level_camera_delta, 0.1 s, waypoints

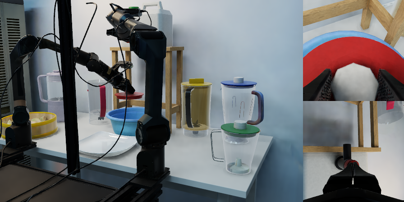R -108 -19 1365, 9 34 94, -99 -2 10, 0. L -103 211 1398, 66 61 44, 56 -1 -83, 41. Camera 421, 0 18 98, 100 1 0

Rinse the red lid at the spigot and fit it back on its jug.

R504502512499500498500 L500495502500501500459
